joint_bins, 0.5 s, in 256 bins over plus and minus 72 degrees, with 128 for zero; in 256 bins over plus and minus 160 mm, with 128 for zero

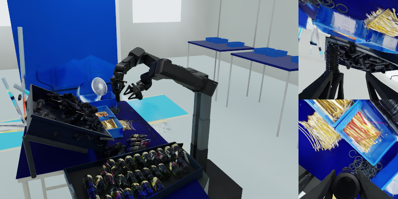R joints -115 18 111 -73 -112 -4 67, 680 -48 190, 28 17 -95, 71 -70 8, 37. L joints 115 -1 -113 96 38 -50 -77, 608 -34 161, 90 11 -42, -24 93 -27, 57. Torso joints 80. Base. Camera 1140 1654 777, -36 -87 -34, -92 38 0

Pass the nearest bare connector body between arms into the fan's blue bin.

126 147 127 111 140 124 118 82 133 130 124 130 129 131 132 148 128 128 128 128
